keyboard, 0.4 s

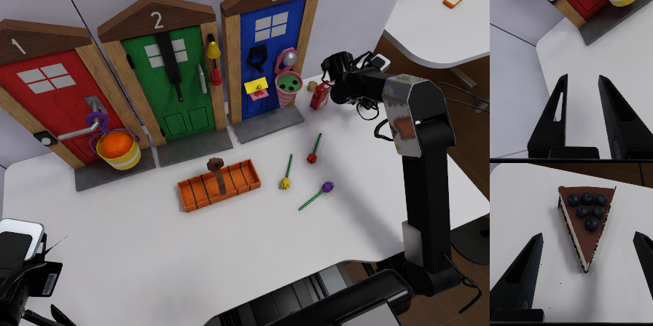R 378 610 587, 69 50 52, 60 0 -80, 73. L -323 411 100, -32 52 80, 83 56 -4, 28. Camera 677, 0 88 48, 100 0 0

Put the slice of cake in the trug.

R> d1 w1 L> x1
